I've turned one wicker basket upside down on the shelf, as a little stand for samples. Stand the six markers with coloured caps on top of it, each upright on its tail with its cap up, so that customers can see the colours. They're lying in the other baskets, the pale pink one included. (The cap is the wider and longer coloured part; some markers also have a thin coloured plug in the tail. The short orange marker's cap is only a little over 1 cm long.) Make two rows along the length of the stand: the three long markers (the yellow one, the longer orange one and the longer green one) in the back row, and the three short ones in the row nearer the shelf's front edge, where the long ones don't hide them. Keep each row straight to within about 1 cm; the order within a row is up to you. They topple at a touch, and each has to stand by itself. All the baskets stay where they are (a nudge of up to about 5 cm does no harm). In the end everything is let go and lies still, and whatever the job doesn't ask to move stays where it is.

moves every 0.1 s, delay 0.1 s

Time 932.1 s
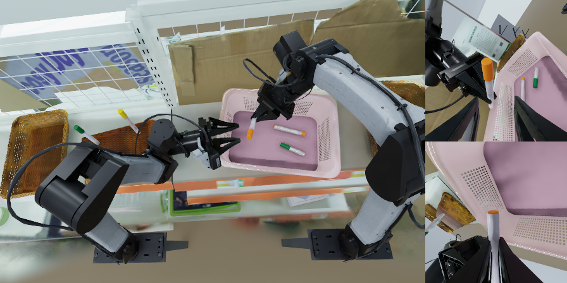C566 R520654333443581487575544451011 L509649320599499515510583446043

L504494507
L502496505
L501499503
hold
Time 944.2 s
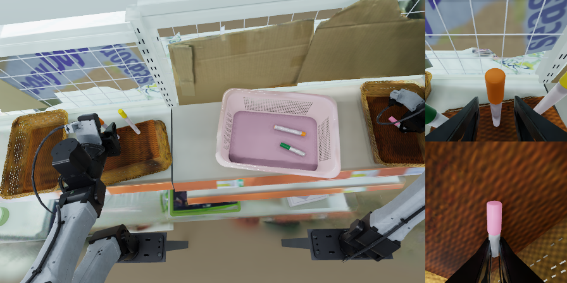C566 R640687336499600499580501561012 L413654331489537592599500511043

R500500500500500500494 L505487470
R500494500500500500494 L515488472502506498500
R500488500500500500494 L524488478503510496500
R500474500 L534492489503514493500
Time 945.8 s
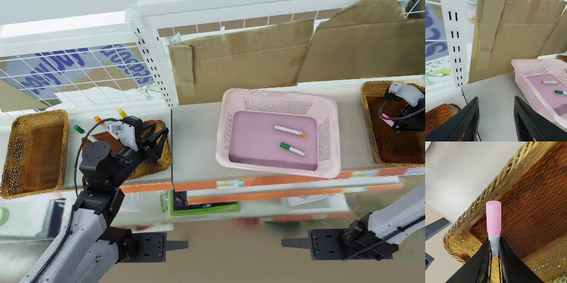C566 R619668328479598498572517567012 L457649326551526582585476454043

R448480498508492515490 L548501498495520488500
R448480499508492515490 L547498498496520488500
R447481499507492515490 L548494500497520488500
R447481499507492516490 L548488502498520488500
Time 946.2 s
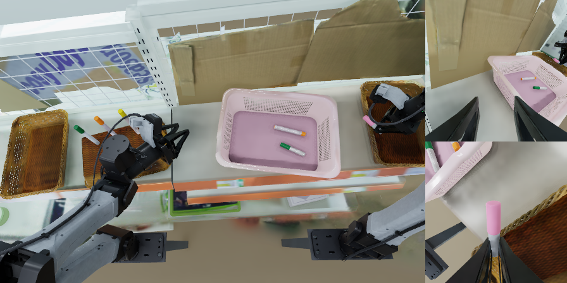C566 R605665326467594498564524573012 L471653327569522569572466439043

R447481500507493516490 L549486503498521487500
R447481500507493517490 L548486503499521487500
R447481500507493517490 L548489502498521488500
R447481501507493517490 L548490501497521489500
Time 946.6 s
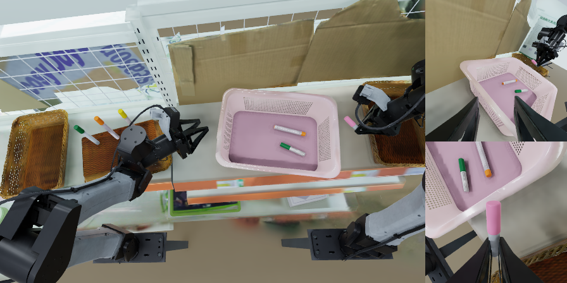C566 R591663325454589497555530578012 L486653329583514554554459427043

R447482501507493517490 L548489501497521489500
R447482503507494517490 L548489502498519489500
R447482504507494517490 L547491502498518490500
R448481505507495518490 L541492502497513493500
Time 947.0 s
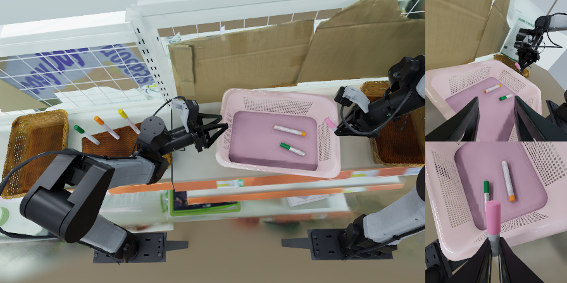C566 R576662324443582494543536583012 L501652330593504537535455418043

R448481505506496518490 L535493503497509496500
R448481506505496518490 L528490504499506496500
R448481505504496518490 L522491506499504497500
R448482506504496518490 L514494505
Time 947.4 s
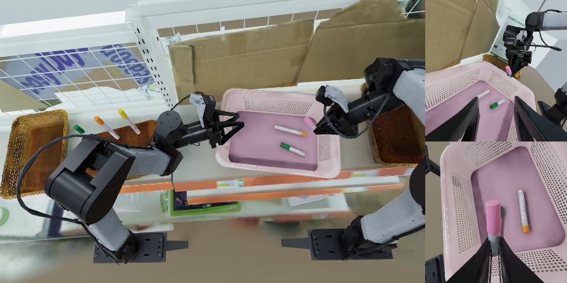C566 R559661325431572493530537588012 L511652331596501528525452416043

R449484506502496519490 L509493505
R449486506501496519490 L506493504
R450488506499496519490 L506494504
R464490502497498515490 L506494504
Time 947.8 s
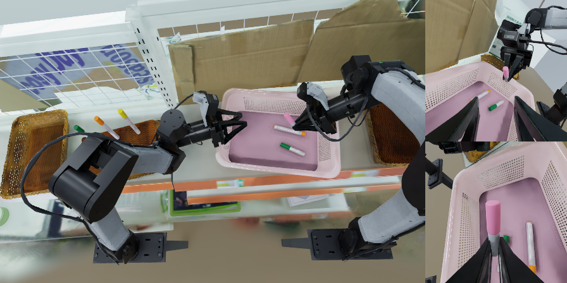C566 R546659328424564492520535592012 L512651331596501527525452416043

R467490502496498514490 L506494504
R469490504498498513490 L504495503
R468491504498497513490 L502498502
R477491502497498510490
